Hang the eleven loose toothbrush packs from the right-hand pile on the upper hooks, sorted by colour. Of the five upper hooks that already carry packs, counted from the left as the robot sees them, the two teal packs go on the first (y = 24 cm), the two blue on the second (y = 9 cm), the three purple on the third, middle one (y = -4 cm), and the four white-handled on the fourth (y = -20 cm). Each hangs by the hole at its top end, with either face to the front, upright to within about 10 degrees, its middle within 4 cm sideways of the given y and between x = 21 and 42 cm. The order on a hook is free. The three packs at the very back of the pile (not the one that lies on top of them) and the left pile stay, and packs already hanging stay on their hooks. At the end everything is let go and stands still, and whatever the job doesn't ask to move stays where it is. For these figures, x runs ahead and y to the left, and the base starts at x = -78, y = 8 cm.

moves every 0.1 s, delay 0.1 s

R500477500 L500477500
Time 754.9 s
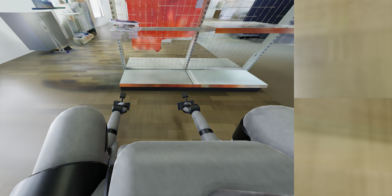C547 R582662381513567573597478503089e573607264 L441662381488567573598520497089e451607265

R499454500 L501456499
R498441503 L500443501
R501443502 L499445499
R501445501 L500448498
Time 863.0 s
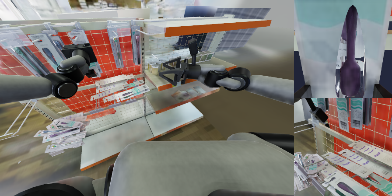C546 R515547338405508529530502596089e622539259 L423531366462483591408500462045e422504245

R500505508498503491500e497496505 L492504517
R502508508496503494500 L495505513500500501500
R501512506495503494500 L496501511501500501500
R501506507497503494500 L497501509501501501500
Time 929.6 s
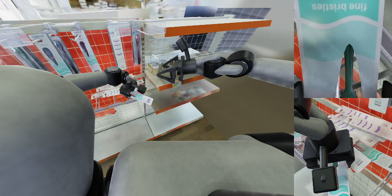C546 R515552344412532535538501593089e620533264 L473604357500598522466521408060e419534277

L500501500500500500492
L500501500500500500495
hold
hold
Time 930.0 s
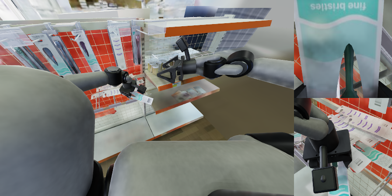C546 R515552344412532535538501593089e620533264 L472604357500598522466521408051e419534277

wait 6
R501498497502499504500 L501492499500500500495
R501495494503498508500 L501483498500500500495
R501495491503497511500 L493476495502501503493
R500496490502496511500 L485472492503502505495
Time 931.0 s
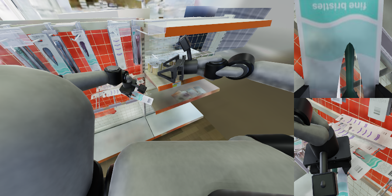C546 R515550343410524536537501593089e620535262 L473602357500597523465521409046e418532276

R500496491502497509500 L473476488504503508500
R500497492502497508500 L467481485504504509500
R500498493502497506500 L469485486504503508506
R500499494502498506500 L468484488505503508500
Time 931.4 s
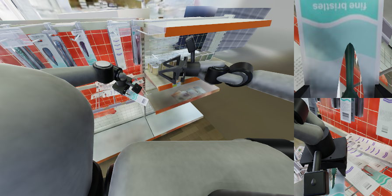C546 R515547340406512532533502594089e621540260 L464594352493596528458523412046e416524267

R500498493502497507500 L468484486506504509500
R500499492501497507500 L465483485506504509500
R500500495501498504500 L477488491504502506500
R499500494501498504500 L476489492504501506500
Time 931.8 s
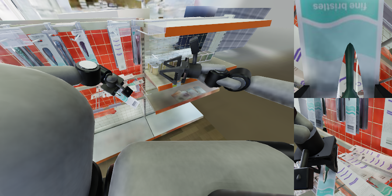C546 R516545338405503530530502595089e622543258 L452589347484592536451524416046e414516256

R500498494502498506500 L474488489505503508500
R500499493502497507500 L465484485506504510500e507478464
R500501495501498504500 L476487491504502506500e507484476
R500500494501498504500 L476483495505501506500
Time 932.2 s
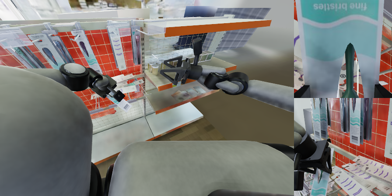C546 R516544337404495528528502596089e622545257 L443587342478588541444523420046e415510246

R500498493502497505500 L472480494507503508500
R500498493502497506500 L465485485506503510500
R500500495501498504500 L477490490504501506500
R499500494501498504500 L479488491504502506500
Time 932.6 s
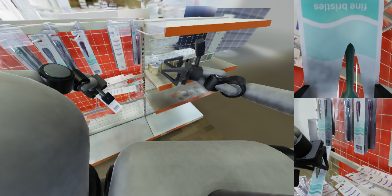C546 R516542335404488526526502597089e622546257 L432581339471582549439523424046e418505236

R499499493501498506500e502498501 L475486489506504508500
R499499492502497507500e502498502 L465484485507503510500
R498494493503497503500 L476488490504501506500
R499492493504498504500 L479489490504501506500
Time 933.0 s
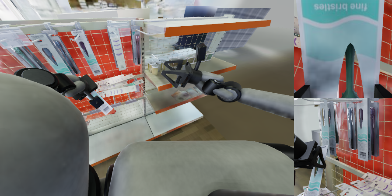C546 R516543334405481524524504597089e623546257 L422577336466575556433522430046e421503227

R499495493503498505500 L474487489507503508500e508503474
R499496492502497507500 L464485485507503510500e511504469
R498498491502496506500 L463477490509503511500
R499498491502496507500 L466475491510503511500
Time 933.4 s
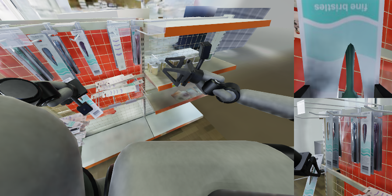C546 R516539332406472521521501598089e622546257 L412574331462567564426519436046e424503218

R499499492501497507500 L466486485507502510500
R500499493501497507500e500495507 L463486485508502510500
R500498493501497507500e500493509 L464484485508502510500
R497494491503497506500 L465484485508501510500
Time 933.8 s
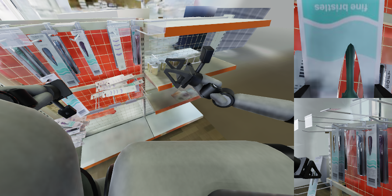C546 R517538331409463518519503598089e622546259 L400568326458554573419515443046e428503211

R497494492503497503500 L465482486509502511500
R497500495 L466483486509503511500
R499501497 L466484486508502510500
R499501497 L467484486508502510500
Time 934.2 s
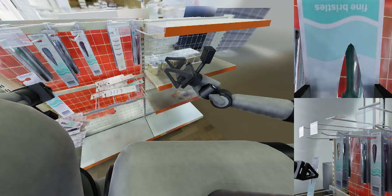C546 R517537329410459515517500599089e622545261 L387563321456539581414509449046e430503208

R499501498 L467483486509502510500
R499500497 L470485486508502509500
R499501498 L472483487507502509500
L473479489507503509500
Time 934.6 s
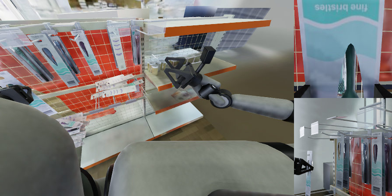C546 R517537329410459515516500599089e622545261 L374557315455525586412503453046e431503207

L482484494505501506500
L492481497503500504500
L498476500503501503500
L497477500503500502500
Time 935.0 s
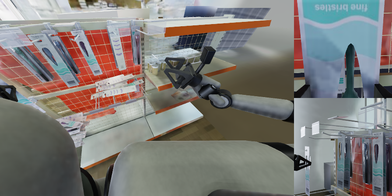C546 R516537328410459514516500599089e622545261 L368552313456518588410498456046e430503207

L496479499
L498482499
L500479500
L500485499
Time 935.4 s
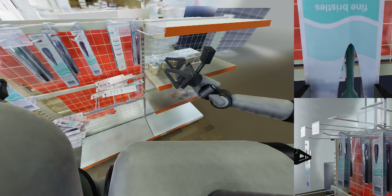C546 R516537328410459514516500599089e622545261 L368545313456516588410497456046e432503205

L499487499
L499487500
L500486500
L500486500
